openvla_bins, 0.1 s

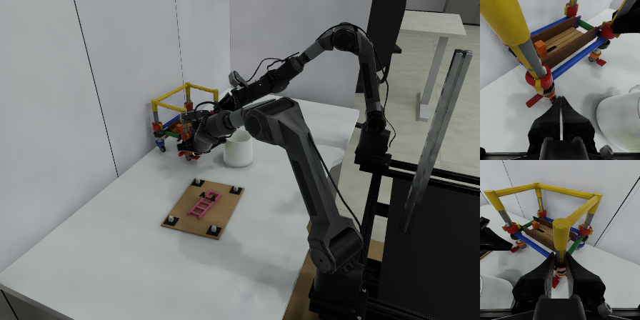R -76 -172 1237, -90 41 16, -11 -57 82, 18. L -130 -33 1132, -25 22 94, 94 -19 29, 0. Camera 643, 0 -84 -55

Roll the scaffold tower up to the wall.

128 127 128 128 128 128 32 128 128 128 128 128 128 0
